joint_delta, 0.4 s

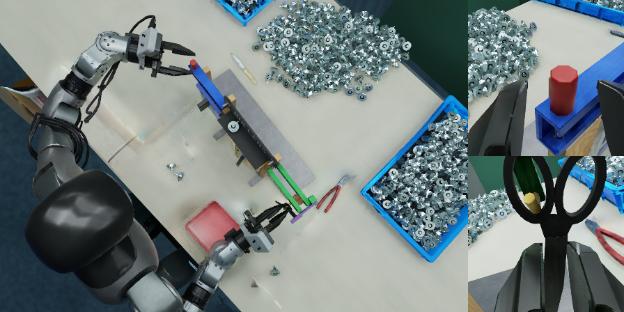R joints 3 -19 14 -15 34 -17 -17, 297 -198 105, 99 -13 0, -12 -93 -35, 11. L joints -40 61 2 12 -46 25 -58, 365 184 209, 60 -77 -19, -79 -61 -1, 37. Camera 201 -133 1013, 11 12 -99, 72 -69 0

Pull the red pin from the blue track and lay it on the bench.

R567500516455477478500489 L493490487501511497510463
